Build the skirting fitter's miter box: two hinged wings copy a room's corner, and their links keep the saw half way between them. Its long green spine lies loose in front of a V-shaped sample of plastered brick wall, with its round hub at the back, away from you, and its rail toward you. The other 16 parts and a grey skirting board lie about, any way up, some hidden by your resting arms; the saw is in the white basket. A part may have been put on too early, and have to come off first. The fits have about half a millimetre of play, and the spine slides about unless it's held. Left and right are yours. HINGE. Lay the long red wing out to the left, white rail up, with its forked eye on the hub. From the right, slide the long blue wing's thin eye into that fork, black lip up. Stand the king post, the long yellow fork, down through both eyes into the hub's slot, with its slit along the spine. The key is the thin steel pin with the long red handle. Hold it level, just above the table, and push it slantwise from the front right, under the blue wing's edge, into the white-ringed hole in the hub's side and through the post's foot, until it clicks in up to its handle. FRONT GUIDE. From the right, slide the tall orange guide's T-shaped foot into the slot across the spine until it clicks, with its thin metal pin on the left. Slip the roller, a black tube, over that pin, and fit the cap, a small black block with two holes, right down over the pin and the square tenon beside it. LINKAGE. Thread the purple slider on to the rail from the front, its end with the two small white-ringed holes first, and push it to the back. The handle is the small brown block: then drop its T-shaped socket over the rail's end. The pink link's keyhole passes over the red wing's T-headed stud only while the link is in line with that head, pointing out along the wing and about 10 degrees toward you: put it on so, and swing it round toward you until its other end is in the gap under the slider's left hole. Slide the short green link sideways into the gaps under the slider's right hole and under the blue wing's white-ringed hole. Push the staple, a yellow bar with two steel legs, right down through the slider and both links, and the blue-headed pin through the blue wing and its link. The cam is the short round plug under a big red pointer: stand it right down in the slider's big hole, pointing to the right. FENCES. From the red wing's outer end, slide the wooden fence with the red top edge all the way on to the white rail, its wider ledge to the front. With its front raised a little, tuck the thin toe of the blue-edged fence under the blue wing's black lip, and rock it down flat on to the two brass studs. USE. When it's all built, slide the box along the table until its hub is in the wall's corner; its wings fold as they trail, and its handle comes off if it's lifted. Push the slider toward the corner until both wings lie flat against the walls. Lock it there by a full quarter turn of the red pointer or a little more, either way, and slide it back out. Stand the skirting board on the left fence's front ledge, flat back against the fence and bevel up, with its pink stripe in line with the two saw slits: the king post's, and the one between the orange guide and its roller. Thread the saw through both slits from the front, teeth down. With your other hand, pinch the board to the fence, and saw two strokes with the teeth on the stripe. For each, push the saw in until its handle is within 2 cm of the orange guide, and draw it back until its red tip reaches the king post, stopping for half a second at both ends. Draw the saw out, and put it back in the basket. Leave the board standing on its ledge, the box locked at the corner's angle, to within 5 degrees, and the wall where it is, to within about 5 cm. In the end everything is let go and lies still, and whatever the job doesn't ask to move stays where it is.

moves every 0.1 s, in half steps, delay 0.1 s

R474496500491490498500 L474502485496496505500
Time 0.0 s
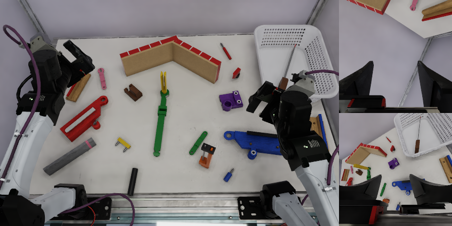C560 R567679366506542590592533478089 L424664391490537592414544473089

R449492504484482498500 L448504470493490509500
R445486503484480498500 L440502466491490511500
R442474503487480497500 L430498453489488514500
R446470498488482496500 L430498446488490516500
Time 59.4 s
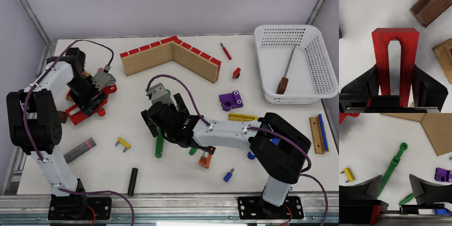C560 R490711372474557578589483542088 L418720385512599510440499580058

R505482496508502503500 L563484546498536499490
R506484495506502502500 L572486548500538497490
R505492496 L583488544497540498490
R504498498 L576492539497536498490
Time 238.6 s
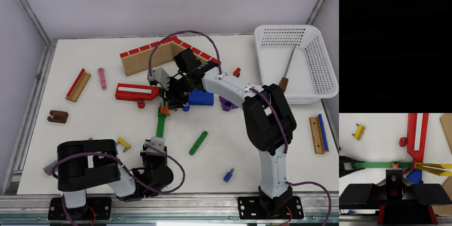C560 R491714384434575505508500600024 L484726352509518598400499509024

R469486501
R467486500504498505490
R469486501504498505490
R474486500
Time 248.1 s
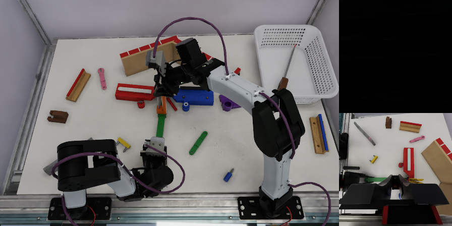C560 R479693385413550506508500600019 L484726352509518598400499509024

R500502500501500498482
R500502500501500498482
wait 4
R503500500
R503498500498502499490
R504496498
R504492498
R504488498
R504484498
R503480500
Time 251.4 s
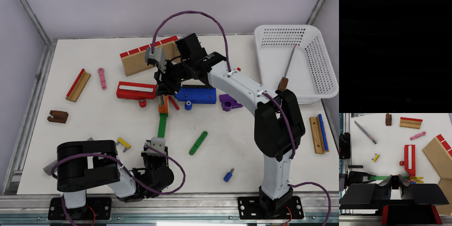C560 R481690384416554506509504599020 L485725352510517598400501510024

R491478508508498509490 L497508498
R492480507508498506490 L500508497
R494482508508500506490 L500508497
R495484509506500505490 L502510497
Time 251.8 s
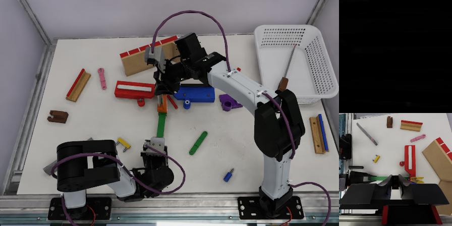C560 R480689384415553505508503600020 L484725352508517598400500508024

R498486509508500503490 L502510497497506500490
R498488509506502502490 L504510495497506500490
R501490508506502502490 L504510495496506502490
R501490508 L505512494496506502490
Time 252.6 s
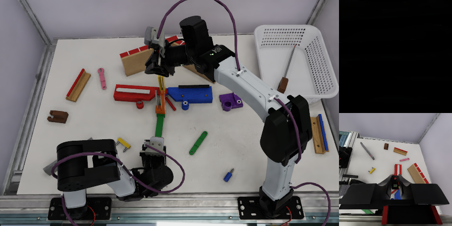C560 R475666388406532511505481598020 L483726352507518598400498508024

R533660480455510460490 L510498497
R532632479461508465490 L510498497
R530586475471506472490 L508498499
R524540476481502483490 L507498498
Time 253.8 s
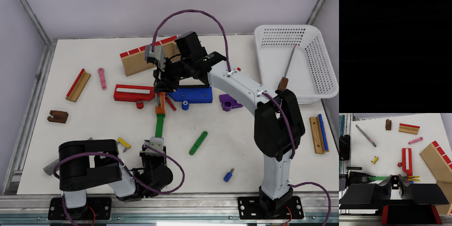C560 R479688385414551507508500600020 L483726352507517598400498508024

R500488497 L506498499
R498488499 L506498499498502499530
R498488499 L506498499498502499530
R497488500 L504498498498502499528
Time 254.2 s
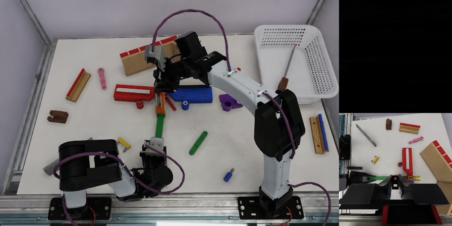C560 R480688385415552506508501600020 L484727352509518598400499509038

R496488502 L495496504
R496488502 L491496505
R496488502 L491496505
R496490502 L492496504
R495476504 L494488498
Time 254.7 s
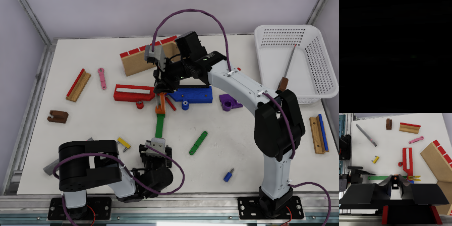C560 R480688385415552506508501600020 L485727351511518598401500511053

R493464502 L493480492
R496450489499496504490 L494464485
R502450471496494505490 L495452481504494495500
R506466439492486507490 L498452476499496494500
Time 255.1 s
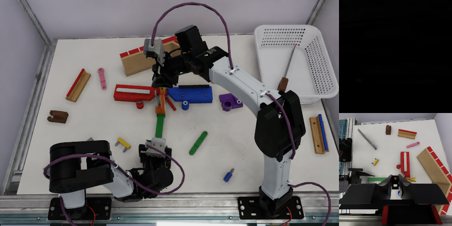C560 R479681385413549507507498600020 L484725350512521597401496513053

R509474416490480510490 L498460476495498494500
R506486414488478509490 L495472481494496498500
R509504406485474509490 L490482477488498499500
R505516402485472509490 L492490474484500501500
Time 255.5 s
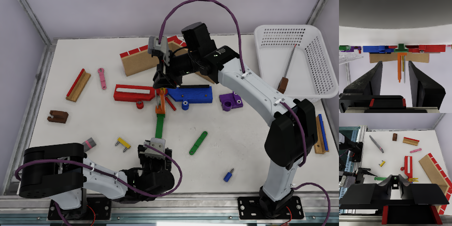C560 R481671377409542502501498600020 L485719346515524596401499516053

R505526402484472508490 L492492474483502499500
R504518400487470510490 L484490468480502500500
R504508400490468513490 L477494464477502500500
R503510414491472511490 L477492467480500500500
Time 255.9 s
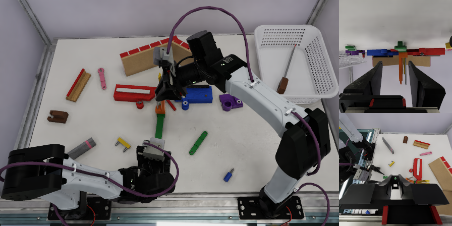C560 R483670364408538489490503599020 L484718341518534592402499520053

R505512415491472511490 L464496462476496502500
R508514418491474511490 L451500455472496504500
R505524438491480508490 L435502450468492506500
R499524459492486504490 L430502453471488505500
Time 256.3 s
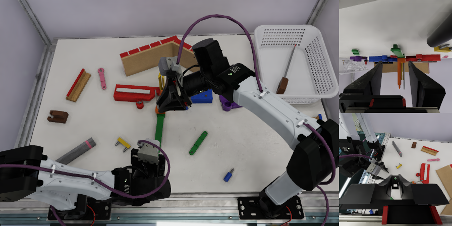C560 R485667353407532480480503598020 L481718335519545587402500522053

R492526481494490501490 L434504461474486508500
R491532488492492497490 L447504474482488507500
R490534490492494497490 L455502483488488506500
R490536490491494495490 L464494487493488502500
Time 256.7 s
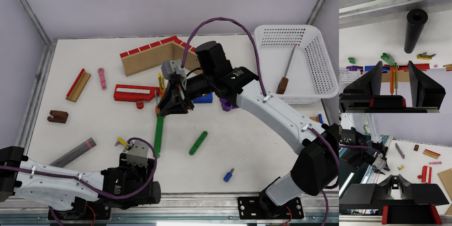C560 R486665349407528476475502597020 L470719327514560579402498519053

R493536492491496495490 L473492489494488501500
R494532498492498494490 L479490494498490499500
R496524502495500496490 L484488498500490497500
R498512503 L487488497500492497500
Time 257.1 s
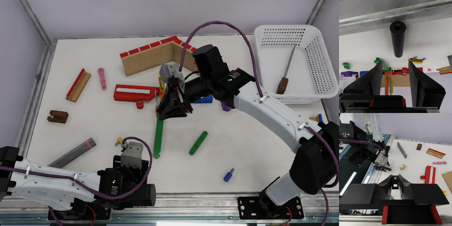C560 R485669348408529473473505596020 L465719324510564576401496516053

L488488499500492497500
L491488498500492497500
L494488501502494497500
L500488503504494495500
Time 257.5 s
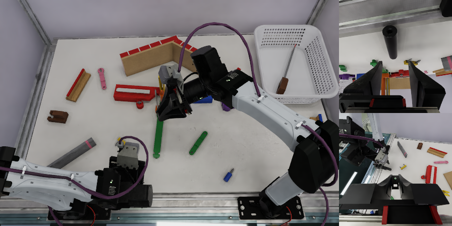C560 R485670348408529472473506596020 L462719323507567574401495514053

L505488506506496495500
L508486509508496493500
L510486510508496493500
L511486509508496493500
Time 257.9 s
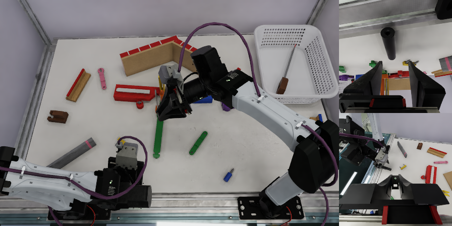C560 R485670348408529473473505596020 L461720322506568573401495513053

L510488510508496493500
L505490509508498496500
L503494510507498498500
L499494507
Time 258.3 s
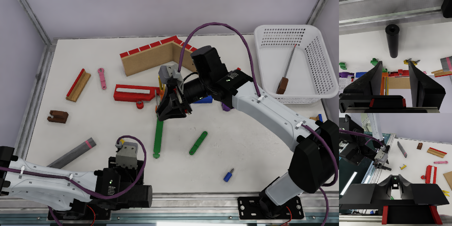C560 R485670348408529473473505596020 L463718323507567574401498512053

L499498504
hold
hold
hold
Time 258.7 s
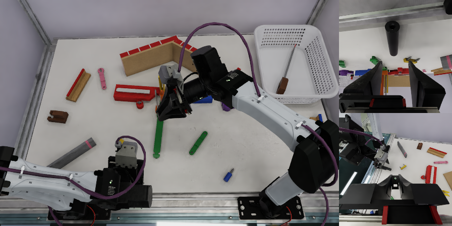C560 R485670348408529473473505596020 L463718324507565576401498511053

hold
L507516501498502499500
L513528503498502496500
L516532502
L506540502
L496540505
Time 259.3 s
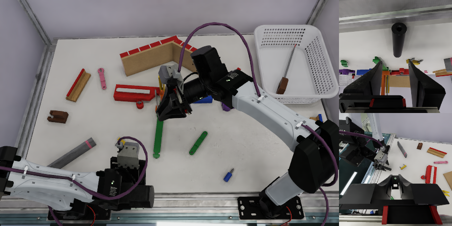C560 R485670348408529473473505596020 L465719324509565576401500512053

L491538505499502504500
L491530505
L491528505
L487530507
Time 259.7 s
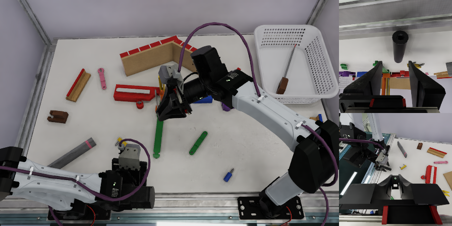C560 R485670348408529473473505596020 L465722324510565576401501512053

L484530508498500506500
L482528507498498509500
L484526505498500509500
L485524503499500507500
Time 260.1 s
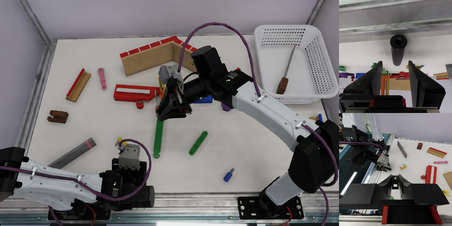C560 R485670348408529473473505596020 L465724324509565576401500512053

L485520503
L485518503
L488516503
L488516503
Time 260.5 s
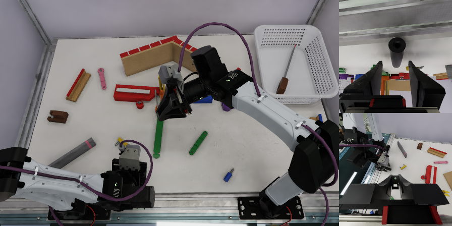C560 R485670348408529473473505596020 L464725324508565576401499512053

L488516503
L488514503
L493508502
hold
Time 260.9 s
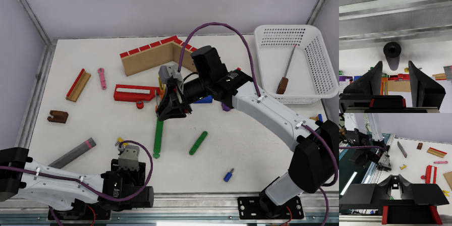C560 R485670348408529473473505596020 L463727325507565576401497511053

hold
hold
L498500499499500502460
L498500499499500502460
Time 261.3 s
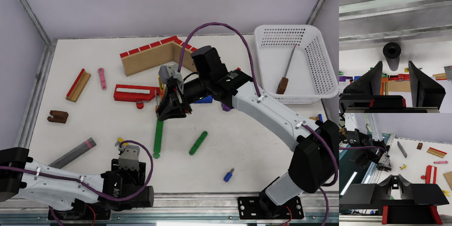C560 R485670348408529473473505596020 L463727325507565576401497512053

L498500499499500502460
L498500499497500500480
L498500499499500502480
L498500499497500500480
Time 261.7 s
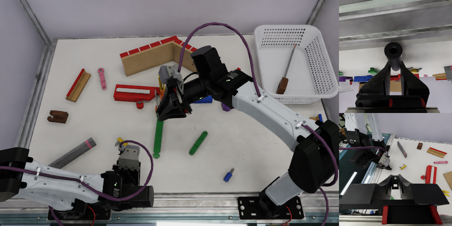C560 R485670348408529473473505596020 L463727325507565576401497512020

hold
hold
hold
hold
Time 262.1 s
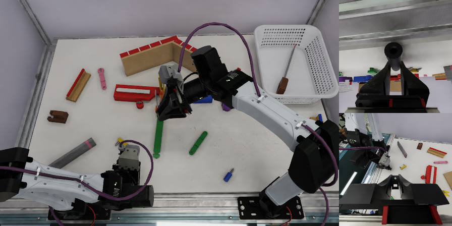C560 R485670348408529473473505596020 L463727325507565576401497512020

L500482497
L500464497
L502446501494496498490
L505434506491490495490
L502452514483480492490
